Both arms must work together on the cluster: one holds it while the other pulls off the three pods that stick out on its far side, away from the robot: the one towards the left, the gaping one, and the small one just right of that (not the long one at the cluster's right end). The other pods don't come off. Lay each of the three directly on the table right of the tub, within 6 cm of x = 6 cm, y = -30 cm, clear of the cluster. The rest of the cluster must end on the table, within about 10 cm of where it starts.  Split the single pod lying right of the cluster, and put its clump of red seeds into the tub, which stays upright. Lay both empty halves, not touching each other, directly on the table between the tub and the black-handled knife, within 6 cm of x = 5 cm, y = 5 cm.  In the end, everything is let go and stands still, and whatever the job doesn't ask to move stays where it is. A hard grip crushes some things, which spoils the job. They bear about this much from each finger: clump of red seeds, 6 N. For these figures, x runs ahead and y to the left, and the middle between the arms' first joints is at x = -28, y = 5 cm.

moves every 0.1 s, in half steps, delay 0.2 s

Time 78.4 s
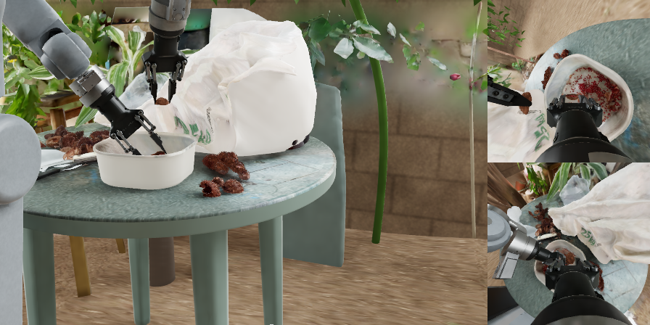C517 R454548529483588544593500537029e516443431 L453582526561579504423560480043e346461550

L493504498547560506500
L497500499547560506500
L498500501527534505500e517482494
L496502501507508502500e489508504
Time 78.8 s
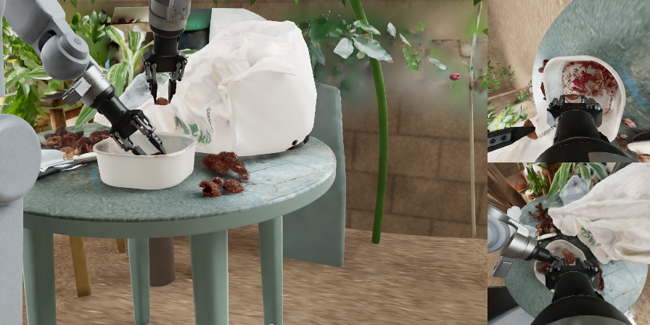C517 R454548529483588544593500537029e516443431 L453582525560579506425554538043e353454548

hold
hold
hold
hold
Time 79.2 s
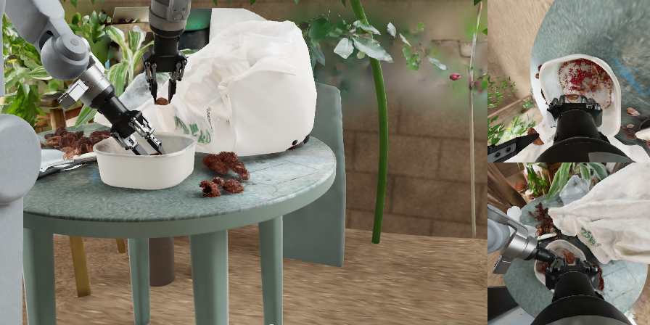C517 R454548529483588544593500537029e516443431 L453582526560580506426552543043e354451547

L482476504506510500500
L465452509515522499500
L468458512513518500500e445476512
Re489460517 L465464504512518498500e433490514
Re487448522 L461454504514522497500
